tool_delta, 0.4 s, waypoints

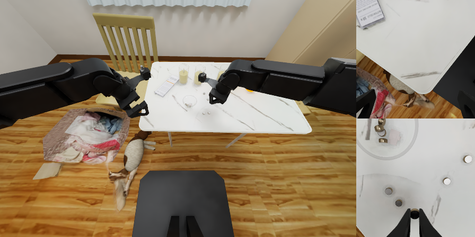R 154 410 326, -18 98 9, 50 1 86, 10. L -148 347 265, 28 94 19, 57 0 -82, 99. Base. Camera 468, 0 87 50, 100 0 0

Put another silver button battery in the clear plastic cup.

R555472501501502497494 L500500500500500500501 B500500499
